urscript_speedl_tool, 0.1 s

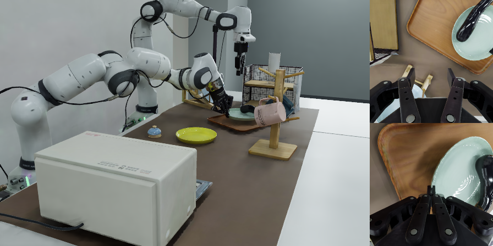R 212 487 1684, 40 89 20, 79 -45 41, 3. L 296 313 1899, -1 100 0, -37 -1 -93, 58. Camera 537, 0 30 95, 100 0 0

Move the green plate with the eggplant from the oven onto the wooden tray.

speedl(in_tool([0.001, 0.005, 0.008, 0.00, 0.00, 0.00]), a=5) # right
rq_move(255) # right
speedl(in_tool([0.000, 0.000, 0.000, 0.00, 0.00, 0.00]), a=5) # left
rq_move(88) # left
